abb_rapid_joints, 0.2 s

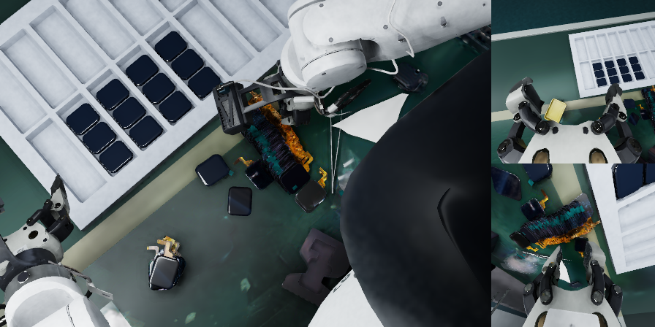R joints -13 -45 -7 -103 -23 -1 64, 367 -140 59, 7 16 -98, 91 -42 0, 43. L joints 88 -58 -82 -127 63 17 -56, 458 247 219, 82 -11 -56, -14 -99 -1, 120. Camera 171 104 1068, 16 -14 -98, -65 -76 0
T_ROB_R: MoveAbsJ [-13.0,-44.7,-7.4,-103.1,-22.6,-1.4,64.4], vmax, fine, tool0;
T_ROB_R: g_MoveTo 42.8;
T_ROB_L: MoveAbsJ [88.0,-57.8,-82.0,-127.5,62.9,17.3,-56.2], vmax, fine, tool0;
T_ROB_L: g_MoveTo 120.2;

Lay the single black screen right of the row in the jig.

T_ROB_R: MoveAbsJ [-14.2,-42.8,-6.1,-103.2,-22.8,-1.0,64.5], vmax, fine, tool0;
T_ROB_R: g_MoveTo 43.0;
